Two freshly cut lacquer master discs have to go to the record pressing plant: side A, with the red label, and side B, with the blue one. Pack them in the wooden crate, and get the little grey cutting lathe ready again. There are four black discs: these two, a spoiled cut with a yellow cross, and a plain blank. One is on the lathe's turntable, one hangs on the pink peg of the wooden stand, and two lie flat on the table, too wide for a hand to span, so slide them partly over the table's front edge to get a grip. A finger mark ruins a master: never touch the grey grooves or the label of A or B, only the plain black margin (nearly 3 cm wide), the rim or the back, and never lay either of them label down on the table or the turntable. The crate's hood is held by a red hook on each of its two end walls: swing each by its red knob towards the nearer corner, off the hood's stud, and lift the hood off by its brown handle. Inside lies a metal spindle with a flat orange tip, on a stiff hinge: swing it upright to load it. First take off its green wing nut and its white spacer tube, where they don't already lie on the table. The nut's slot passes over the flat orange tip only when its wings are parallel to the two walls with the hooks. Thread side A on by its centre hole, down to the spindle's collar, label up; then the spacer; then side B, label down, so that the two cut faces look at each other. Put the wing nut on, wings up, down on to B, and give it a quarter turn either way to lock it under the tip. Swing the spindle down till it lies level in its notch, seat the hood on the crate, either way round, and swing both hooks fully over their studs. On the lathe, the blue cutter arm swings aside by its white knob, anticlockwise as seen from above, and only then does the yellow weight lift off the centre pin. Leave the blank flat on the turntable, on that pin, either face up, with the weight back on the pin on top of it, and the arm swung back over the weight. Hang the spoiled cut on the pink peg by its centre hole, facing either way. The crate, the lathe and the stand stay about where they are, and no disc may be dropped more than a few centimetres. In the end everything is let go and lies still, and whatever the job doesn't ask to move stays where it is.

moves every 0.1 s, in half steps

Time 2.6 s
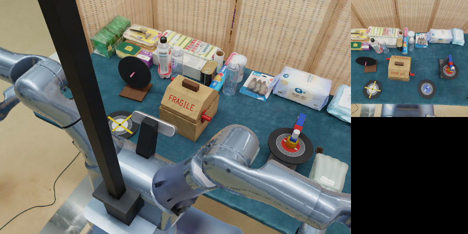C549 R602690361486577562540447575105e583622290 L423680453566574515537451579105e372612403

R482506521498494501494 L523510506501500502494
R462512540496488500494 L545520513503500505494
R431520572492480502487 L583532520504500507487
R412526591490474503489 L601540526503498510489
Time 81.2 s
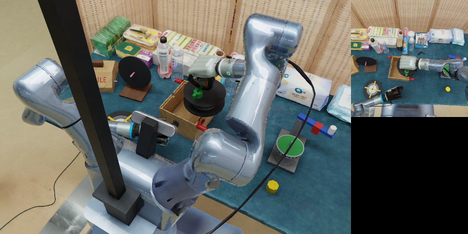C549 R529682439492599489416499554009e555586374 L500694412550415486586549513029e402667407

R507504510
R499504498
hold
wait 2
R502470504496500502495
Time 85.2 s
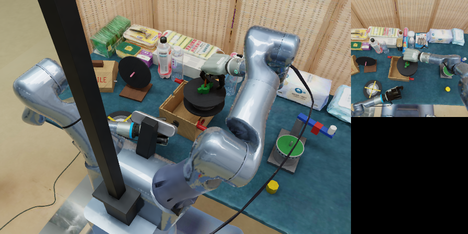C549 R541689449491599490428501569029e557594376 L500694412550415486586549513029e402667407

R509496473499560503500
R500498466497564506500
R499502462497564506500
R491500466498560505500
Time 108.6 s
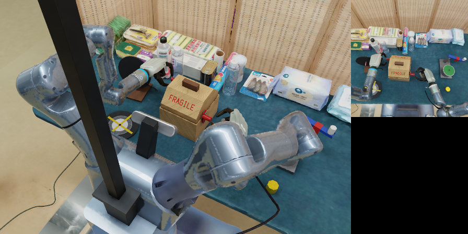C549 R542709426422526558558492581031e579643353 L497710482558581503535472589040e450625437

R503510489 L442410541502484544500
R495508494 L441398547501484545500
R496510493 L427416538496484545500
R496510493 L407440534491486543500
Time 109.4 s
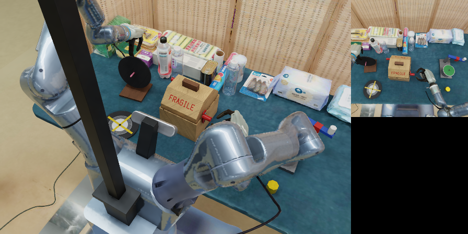C549 R542710425422526557557493582031e580643353 L462690500503600494534505594039e443584430

L445514542478508514500
L473510521488506506500
L493502504
L506498499
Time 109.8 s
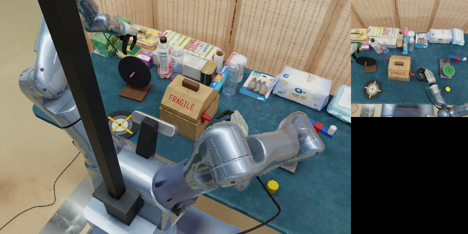C549 R542710425422526557557493582031e580643353 L457692504498599486537514592039e439585432

L504498500
L504496500
L504496500
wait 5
L498522496
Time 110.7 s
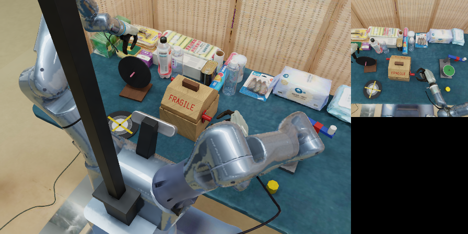C549 R542711425422526557557493582031e580643353 L457691504498599486537514592039e439585431

L499544494
L496556488
L496552493
L497530499502500499465
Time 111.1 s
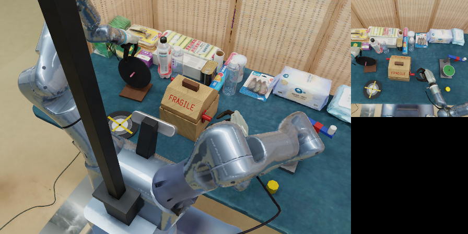C549 R542711425422526557557493582031e580643353 L457701502498599486537514592023e439592435

L497514499500500500465
hold
hold
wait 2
R505498488498504513500 L494500489
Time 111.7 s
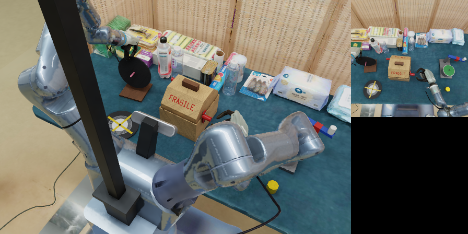C549 R542711424422525557558495581031e581643352 L457702502498599486537513592005e439592435

R512496476495506525500 L491498478
R518494461494506541500 L485496463
R523492452492508554500 L481496456
R518500448491508556500 L480494452
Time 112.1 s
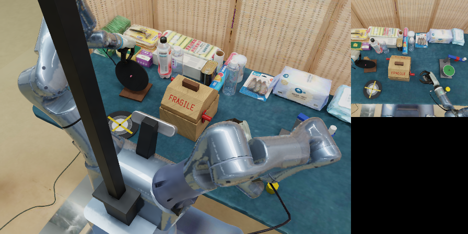C549 R545709416421500562561519577031e586639344 L454701495499599487537513592005e436589433

R513502451491506556500 L479494450
R506506454490506555500 L496458437480496483500
R505506457492506554500 L515418434462492466500
R498506461493506556500 L520410435455490460500
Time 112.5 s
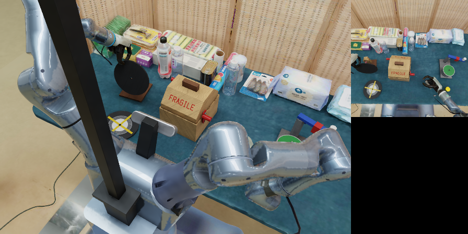C549 R547710407432471567550549571031e589638335 L455691482516594469536524590005e424578427

R495510464490506555500 L517428424450488465500
R491506469490506555500 L518448425448484469500
R489504470492506554500 L525462426449480470500
R485500476493506556496 L539482423448474473500
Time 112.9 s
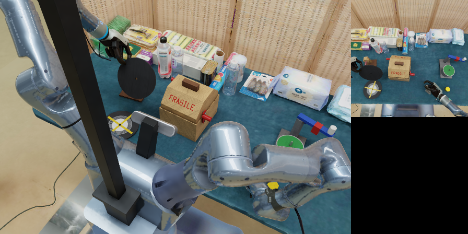C549 R546711401455451574529571564031e589640331 L460681466541570442533548581005e412574420

R484498481493506556500 L551496424450468477500
R485492488493506556500 L571512420455466483500
R486486491493506556500 L587520416460464487500
R489484497495504543500 L603524417468464490500
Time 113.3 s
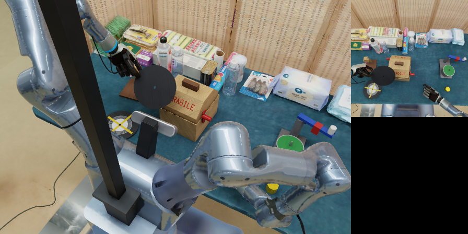C549 R544709399482443580500581558031e587643331 L476683450566543439519569570005e419574422

R490484498498502530500 L608524426474464493500
R494490501499500516500 L613522430482466496500
R496496500 L613518432487468498500
L614514434491470500500
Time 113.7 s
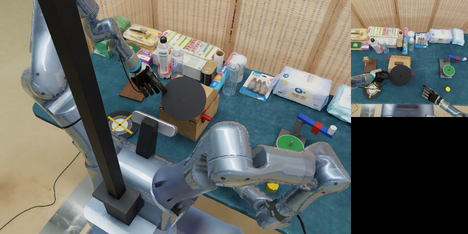C549 R543708399488442581493581558031e587644332 L500687435582533453505578562005e440574421

R499496503 L615512436493472499500
R499496503 L605510441496476500500
L593510445496478500500e615504418
L566506466498484501500
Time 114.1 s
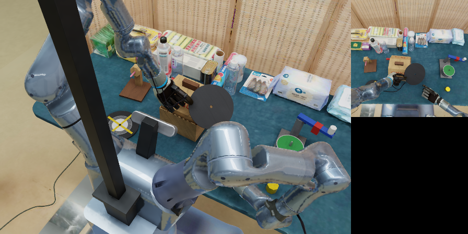C549 R543708399488442580492581558031e587644332 L521689424590530468494581558005e463574410

L536506474501498502500
L515502494
L504500500
hold
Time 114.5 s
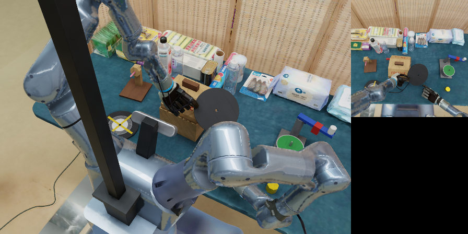C549 R543708399488442580492581558031e587643332 L524689422590530469493581558005e468574405

hold
R498492510
R497484520500502500500
R496474531
R496470540498504501500
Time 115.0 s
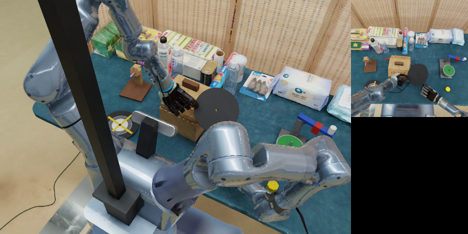C549 R542704404489441580493581558031e588641334 L524689422590530469493581558005e468574405

R498474535
R498482526
R500492513500500500471
R501496506500500500471
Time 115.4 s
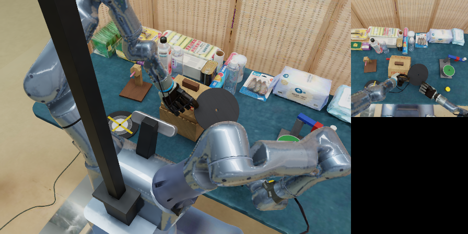C549 R542700408491441580493581558006e588637337 L524689422590530469492581558005e468574405

hold
hold
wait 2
L499500498500500500525
L499500498500500500525
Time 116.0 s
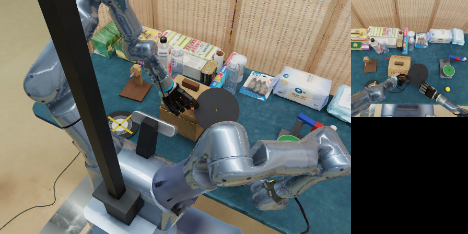C549 R542700409491442581493581558006e588637337 L525689422590530469492581558012e468574405

L499500498500500500513
L499500498500500500505
L490496503
L479492507
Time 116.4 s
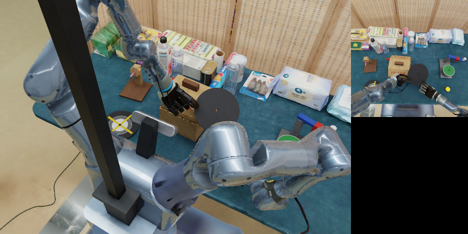C549 R542700409491442581493581558006e588637337 L523689422590531469492581558018e466574406

L458484515
L443480521
R531504491490512503499 L417500541511518503511
R562510481482522505499 L398520555520538508511
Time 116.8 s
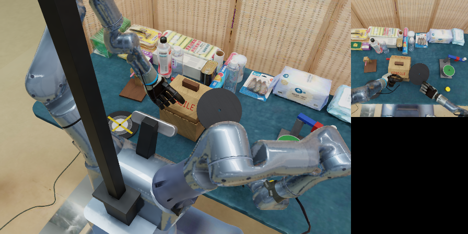C549 R545700408495445583494583555006e589634336 L509688428585535461497578563024e454572414

R603522469470536507499 L392530561522542507514
R624524461459546508499 L394530557522542507511
R634524458457550509499 L394536557526542507516
R634524458460548510499 L396540561528544506513
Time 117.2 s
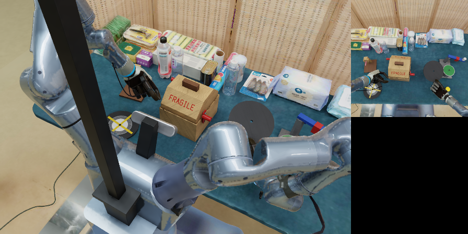C549 R570705400527470592502595531006e592621332 L487695439567548443516566574039e432579427

R633524460459548508499 L398548560528544506519
R633522460458548506499 L401552561528544506515
R609518466465540507499e492430506 L406562553531544507522
R586514471473530505499e491448505 L408570552535542507518
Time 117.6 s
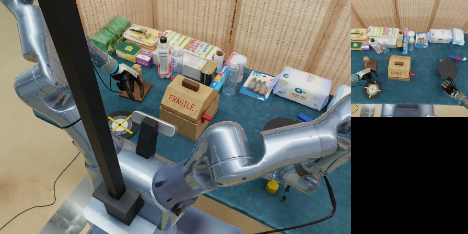C549 R594710393555496584502600504006e591607334 L467707452544564437539550578063e411592432

R546508485486516503499 L421584543537538506520
R519500497 L429592541542534507515
R503502496 L455590521542520507508e502580521
R504502498 L471584506540508508500
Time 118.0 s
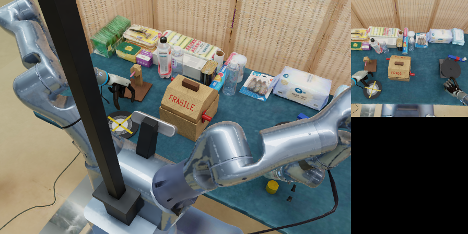C549 R598710392558499581502600500006e591604335 L454725459527584453553528580077e403608434

R504502498 L491546500522500504500
R504502498 L500512500504496500500
L497500504
hold
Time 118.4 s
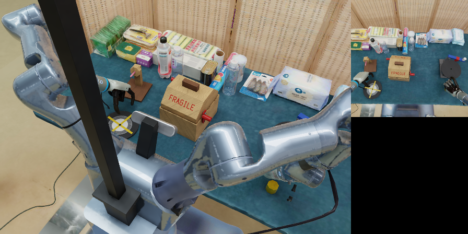C549 R598710392558499581502600500006e591604334 L453729459526587458552524582077e405614436

hold
R500504500
R498508501501500502499
R498514501
R498518501
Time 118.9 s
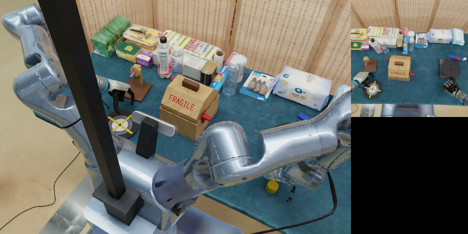C549 R598712392559500581501600500006e591606334 L453729459526587458552524582077e405614436

R498520501
R499518503
R499510503
hold
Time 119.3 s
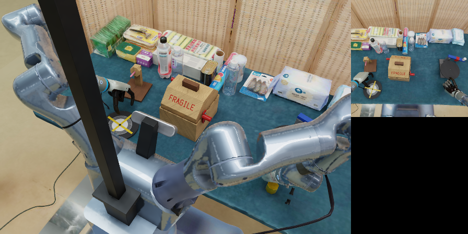C549 R598715392558500581501600500006e592609335 L453729459526587458552524582077e405614436

hold
hold
R500508500
R500514500
R500518500
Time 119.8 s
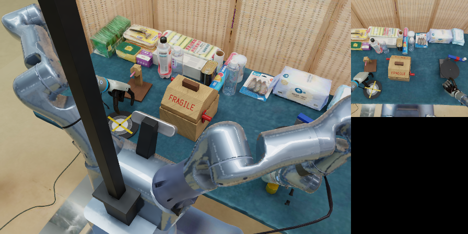C549 R598716392558499581501600500006e592611335 L453729459526587458552524582077e405614436

R500518500502500499499
R498510501502500499524
R498502501500500500524
R500500500500500500513
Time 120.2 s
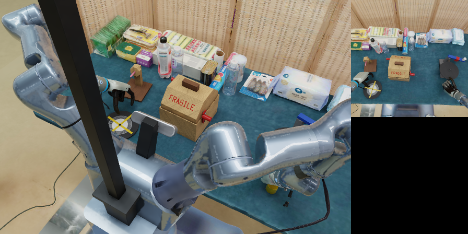C549 R598719392559499581501600501017e592613335 L453729459526587458552524582077e405614436

R500500500500500500505
hold
hold
R493500490
R485500481
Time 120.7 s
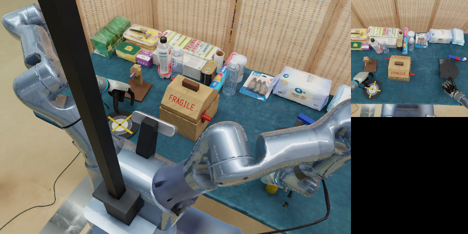C549 R597718391558498581502600501018e592614334 L453729459526587458552524582077e405614436

R470502459
R460502444
R473494449500482487506
R492484463500462469506
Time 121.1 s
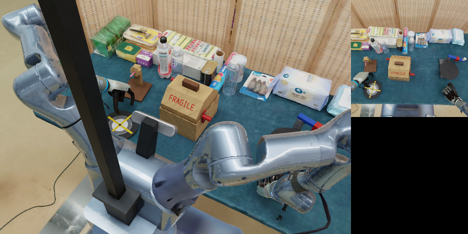C549 R591718382553497585505600501019e593615331 L453729459526587458552524582077e405614436

R505480470499456460507
R505482470500456462506
R503486471500456462507
R504490473499456460506
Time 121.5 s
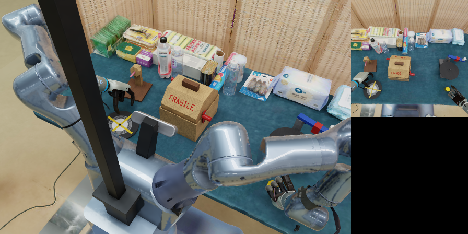C549 R591714376515485598536593508024e593615327 L453729459526587458552524582077e405614436

R501494477502458461507
R500496478502458461506e501512472
R496500479501458459507e500514473
R498502483503460458506
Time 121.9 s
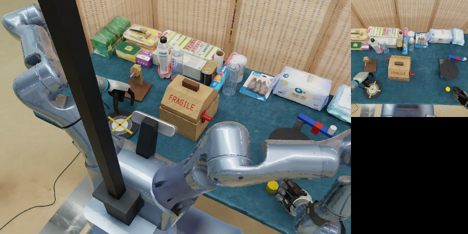C549 R591714372478486597558578524029e593618322 L453729459526587458552524582077e405614436

R497504486504460460507
R494508485504460460506
R495510487503458458507
R494512489503460458506
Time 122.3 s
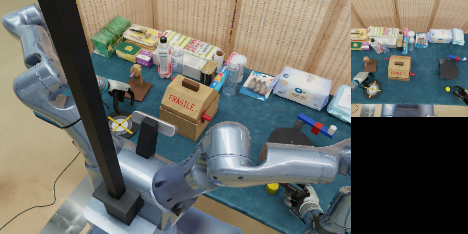C549 R590716369447496585568557546034e593622320 L453729459526587458552524582077e405614436

R495512491505460457507
R494514492505460457507
R493516495503462458508
R494516497503462458506
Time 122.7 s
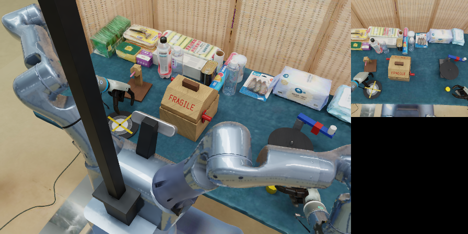C549 R589719367426516566566533567039e592626319 L453729459526587458552524582077e405614436

R495516498505462457507
R496516500504462455507
R495516503502462456508
R496514505502462456506
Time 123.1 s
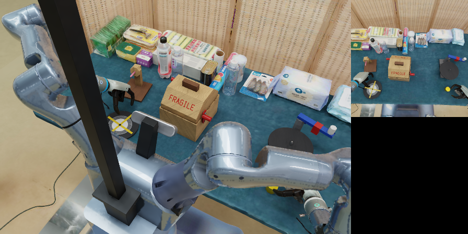C549 R588723367420541544552512585044e592629320 L453729459526587458552524582077e405614436

R495512507502462456507
R496512509502464456506
R498510510502464456507
R498508510501464454507
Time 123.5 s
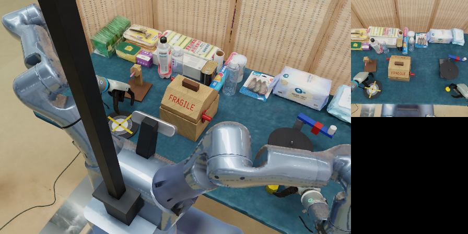C549 R588726368430568523528497596048e592629322 L453729459526587458552524582077e405614436

R500506513498464454506
R498502514499466455505
R503498514498466456500
R503498514497466454500
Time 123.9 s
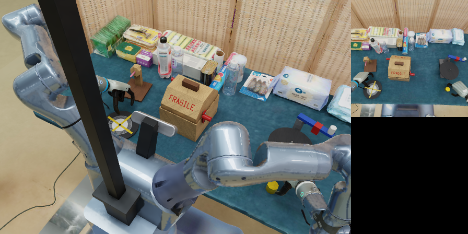C549 R589726371455589506500493600050e592626327 L453729459526587458552524582077e405614436

R507494517495468455500
R506492515494470458500
R506492512495478469500e502476508
R504496507497486481500e501484502
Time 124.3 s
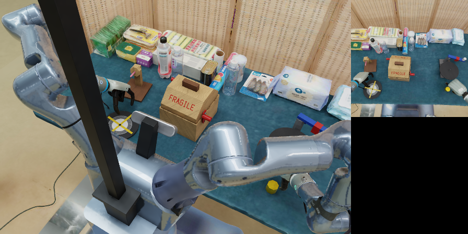C549 R591725373481598497479499598050e593621331 L453729459526587458552524582077e405614436

R501498502498494492500
hold
hold
hold
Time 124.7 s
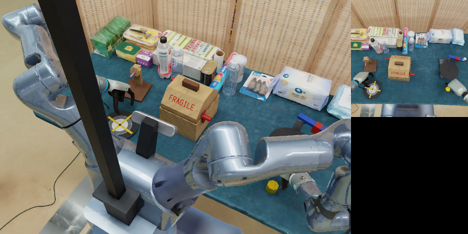C549 R591725374483598496478500598050e593620331 L453729459526587458552524582077e405614436

hold
L499508498
L498518496
L495534496501500497500
L495544494
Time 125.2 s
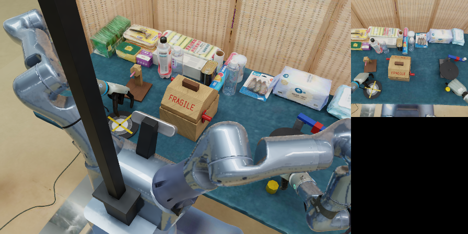C549 R591725374483598496478500598050e593620331 L452734458527587458552524582077e405618435

L498530492
L503514494
L494504489
L489502479
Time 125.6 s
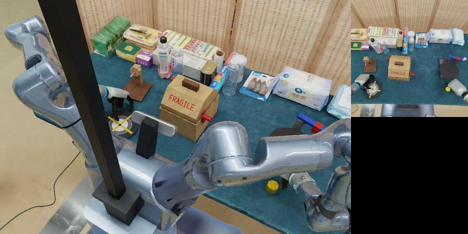C549 R591725374483598496478500598050e593620331 L451737456527587458552523582077e403623435

L483500464
L476500454
L472500451
L471500452
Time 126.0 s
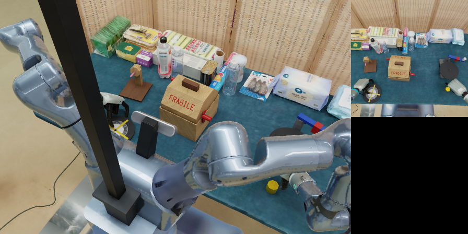C549 R591725374483598496478500598051e593620331 L447737447527587458552523582078e399624432

L472500451
L472500451
L476500458
L481500467
